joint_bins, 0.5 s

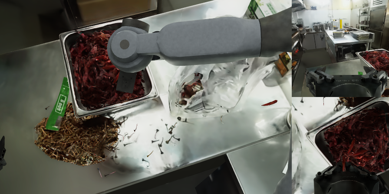R joints -143 -63 102 100 -13 -14 -72, 553 -79 168, 44 -5 -90, 45 88 16, 8. L joints 110 -61 -76 -135 -42 33 24, 418 333 247, 92 -27 -27, -29 -96 -2, 102. Camera 96 16 928, 40 -13 -91, -31 -95 0

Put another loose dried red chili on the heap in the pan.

126 95 121 91 141 125 137 18 128 128 128 128 128 128 128 255
